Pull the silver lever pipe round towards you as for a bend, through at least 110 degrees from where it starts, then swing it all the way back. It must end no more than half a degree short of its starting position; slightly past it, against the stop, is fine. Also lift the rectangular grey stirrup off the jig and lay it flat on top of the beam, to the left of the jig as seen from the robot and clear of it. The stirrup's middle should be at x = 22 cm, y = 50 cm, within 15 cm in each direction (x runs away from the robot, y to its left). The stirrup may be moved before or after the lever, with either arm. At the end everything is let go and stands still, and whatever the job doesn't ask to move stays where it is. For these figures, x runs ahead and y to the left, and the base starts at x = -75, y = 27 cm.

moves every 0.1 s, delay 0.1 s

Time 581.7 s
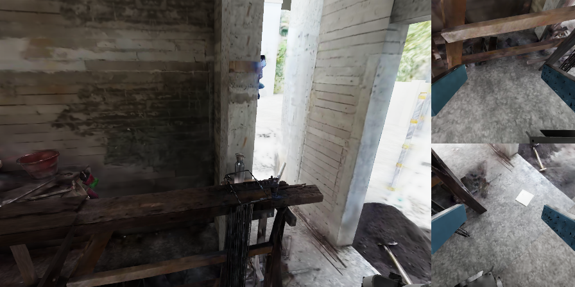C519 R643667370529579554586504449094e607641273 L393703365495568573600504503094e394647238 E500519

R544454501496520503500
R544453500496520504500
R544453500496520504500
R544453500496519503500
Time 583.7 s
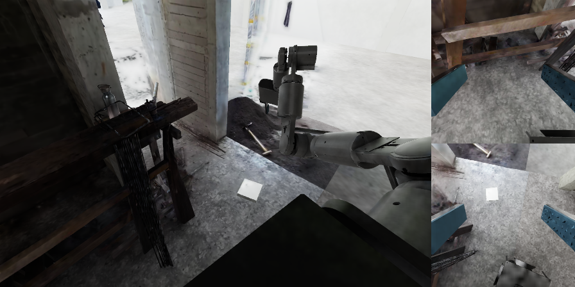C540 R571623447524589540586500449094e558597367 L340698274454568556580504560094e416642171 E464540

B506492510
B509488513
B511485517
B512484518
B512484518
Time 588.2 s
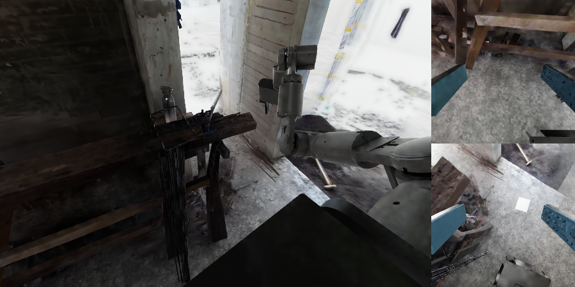C540 R571623447524589540586500449094e558597366 L340698274454568556580504560094e415642171 E464540

B512484518
B511484518
B511484518
B511484519
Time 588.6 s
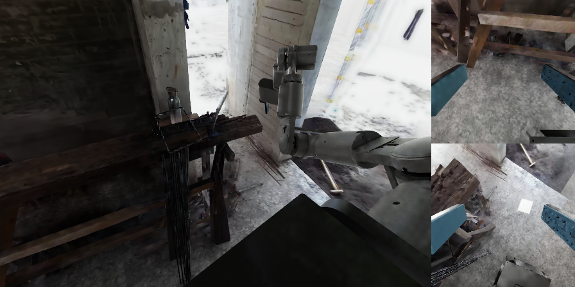C540 R571623447524589540586500449094e558597366 L340698274454568556580504560094e415642171 E464540

B511484519
B511484519
B511484519
B511484519
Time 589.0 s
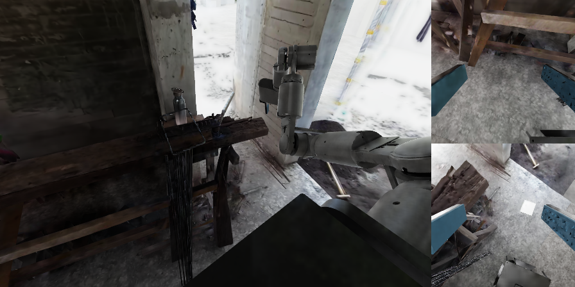C540 R571623447524589540586500449094e558597366 L340698274454568556580504560094e415642171 E464540

B511484519
B511484519
B511484519
B511484518
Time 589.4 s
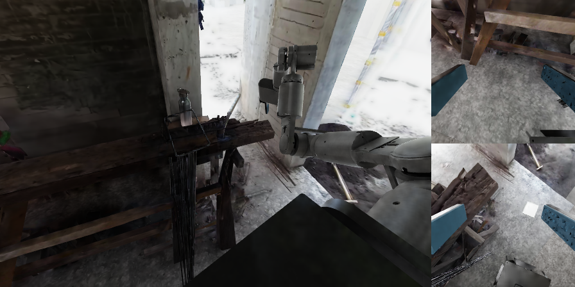C540 R571623447524589540586500449094e558597366 L340698274454568556580504560094e415642171 E464540

B511484518
B511484519
B511484519
B511484519
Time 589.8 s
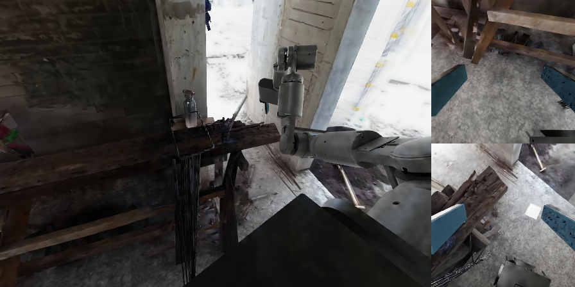C540 R571623447524589540586500449094e558597366 L340698274454568556580504560094e415642171 E464540

B511484519
B512484519
B512484518
B511484518
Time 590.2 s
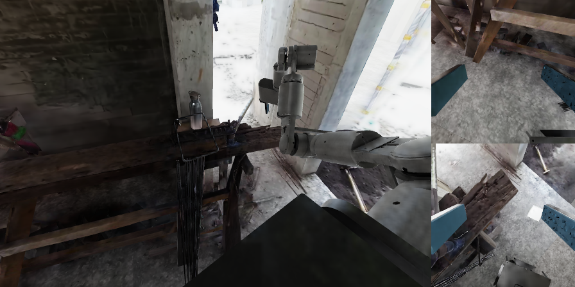C540 R571623447524589540586500449094e558597366 L340698274454568556580504560094e415642171 E464540

B511484518
B511484519
B511484519
B511484519
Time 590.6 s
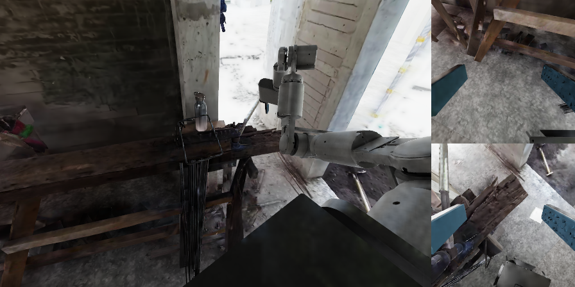C540 R571623447524589540586500449094e558597366 L340698274454568556580504560094e415642171 E464540

B511484519
B511484519
B511484519
B511484519
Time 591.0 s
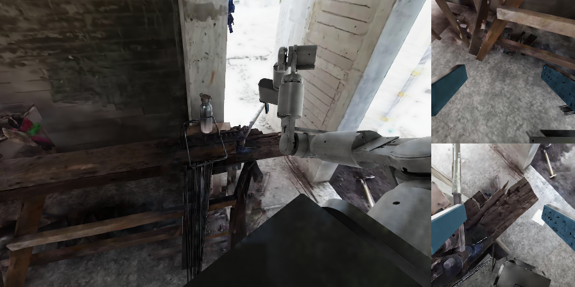C540 R571623447524589540586500449094e558597366 L340698274454568556580504560094e415642171 E464540

B511484519
B511484519
B511484519
B511484519
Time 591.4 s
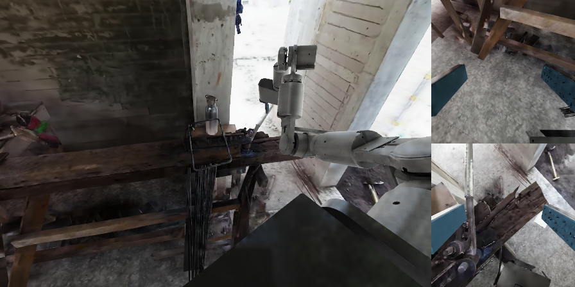C540 R571623447524589540586500449094e558597366 L340698274454568556580504560094e415642171 E464540

B511484518
B511484518
B511484519
B511484519
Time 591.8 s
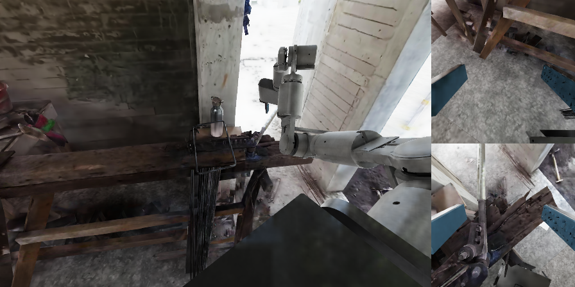C540 R571623447524589540586500449094e558597366 L340698274454568556580504560094e415642171 E464540

B511484519
B511484519
B508488513
B505492508
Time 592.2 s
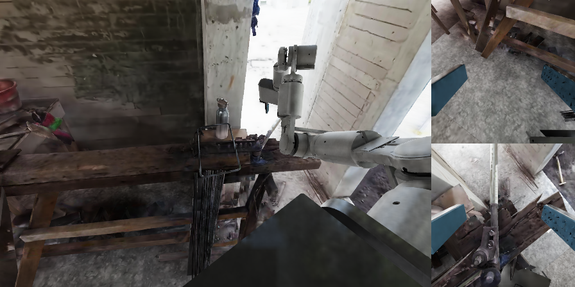C540 R571623447524589540586500449094e559597365 L340698274454568556580504560094e415642171 E464540

hold
hold
hold
hold
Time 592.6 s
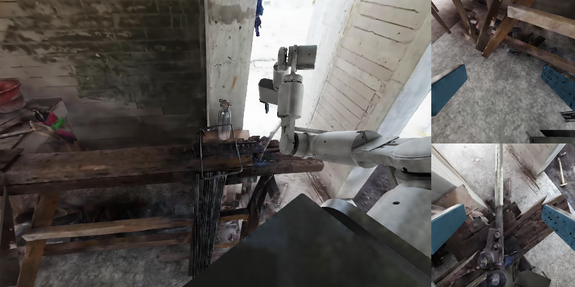C540 R571623447524589540586500449094e558598366 L340698274454568556580504560094e415642171 E464540

R501505503500500501461
R502512507500500501461
R504528514500500500471
R506542520500499500484
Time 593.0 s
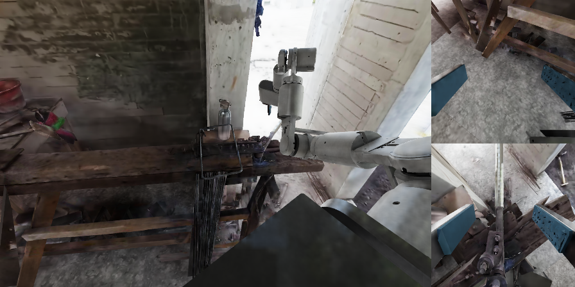C540 R572627449524589540586500449065e559599366 L340698274454568556580504560094e415642171 E464540

R508550523500499500494
R509552525
R509546522
R509540518
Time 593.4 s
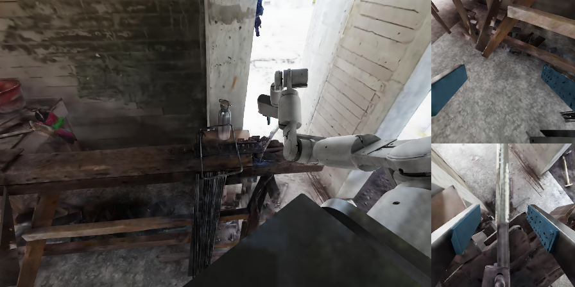C540 R576650460523589540586500450056e562602365 L340698274454568556580504560094e415642171 E464540

R507528512
R505518508
R502508504500500500460
R501501501500500500460
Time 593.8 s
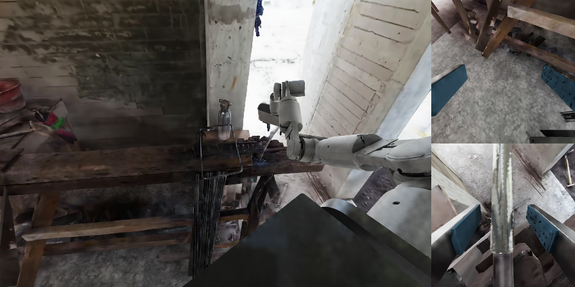C540 R578659464524589539586499450045e565602366 L340698274454568556580504560094e415642171 E464540

R500499500500500500460
R500500500500500500468
R500500500500500500476
R500499500500500500476
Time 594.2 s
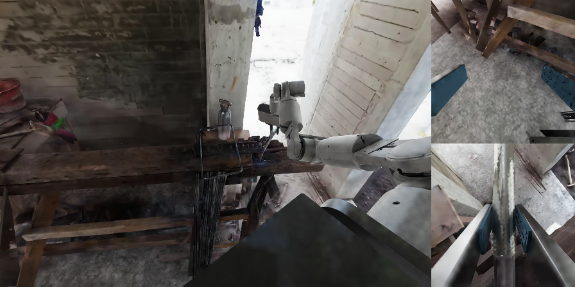C540 R578659464523589540586500450025e565602366 L340698274454568556580504560094e415642171 E464540

R500499500500500500476
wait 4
R505500497500503500490
R511500493500506500490
R522500483499514500490
R531500475499521499490
R535500464499526499490
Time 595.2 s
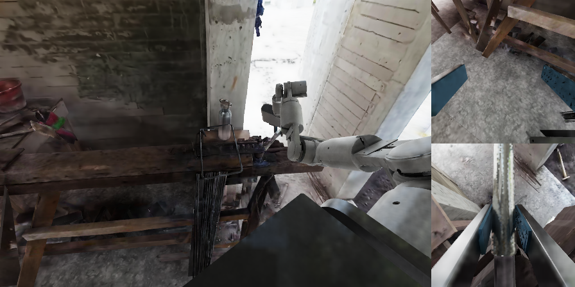C540 R585659459529589535578499437025e565604365 L340698274454568556580504560094e415642171 E464540

R536500457498529499490
R532500451498530499490
R527499449499530499490
R520499445498530499490
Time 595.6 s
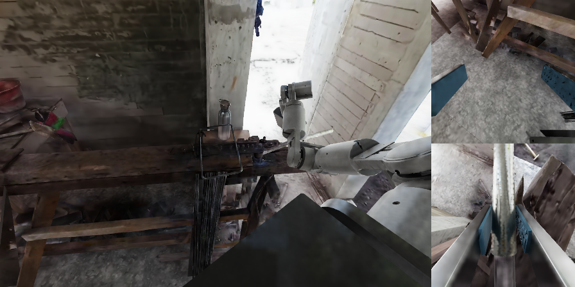C540 R600659438543589515539497408025e564608361 L340698274454568556580504560094e415642171 E464540

R515499444498530499490
R508498442499530498490
R502498441499530498490
R495497442499530499490
